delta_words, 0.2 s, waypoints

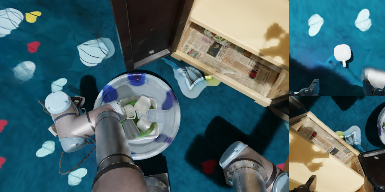R 463 479 237, -10 88 46, -99 -3 -17, 87. L -301 912 85, -7 98 -16, -75 5 66, 82. Camera 1101, 0 97 25, 100 0 0

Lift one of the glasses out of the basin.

R open 1 L right 81 up 64 away 46 tipaway 1 cw 14 tipright 6 open 1
